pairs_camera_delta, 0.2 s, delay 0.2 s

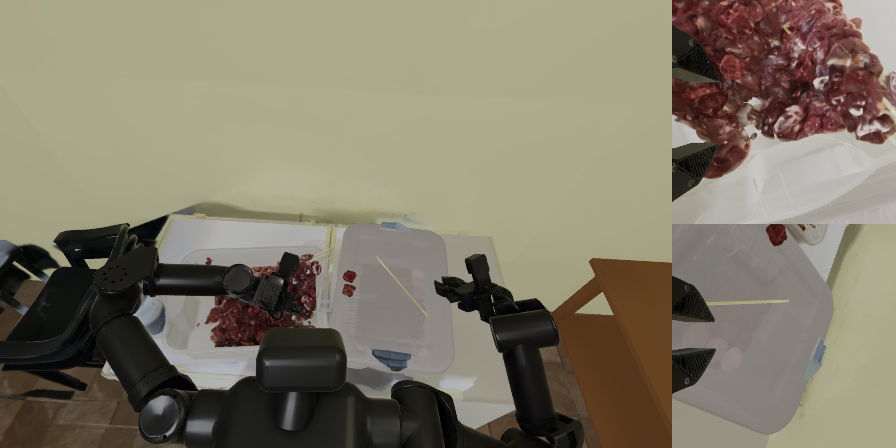R 324 182 1076, -33 -9 94, 90 -32 29, 24. L -154 276 1134, 6 41 91, 95 26 -18, 56. Camera 1265, 3 -62 -78

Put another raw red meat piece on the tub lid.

R: position x=+0 y=+0 z=+0 rotation rx=+0.0 ry=+0.1 rz=+0.0 grip=+1 | L: position x=-95 y=+64 z=+18 rotation rx=-3.3 ry=-4.1 rz=-3.5 grip=+2
